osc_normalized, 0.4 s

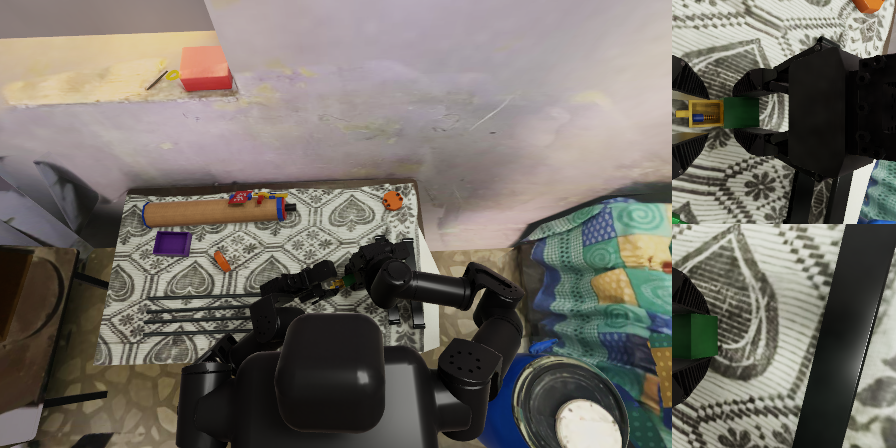R 306 -65 26, -8 26 -96, -95 -31 0, 34. L 285 -5 70, 16 -56 -81, -96 -27 0, 28. Camera 72 -13 1153, 35 -1 -94, -4 -100 -1

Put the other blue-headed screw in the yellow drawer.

[0.000, 0.000, 0.000, 0.000, 0.000, 0.000, 0.61, -0.002, 0.176, -0.049, 0.031, 0.001, -0.397, 0.41]
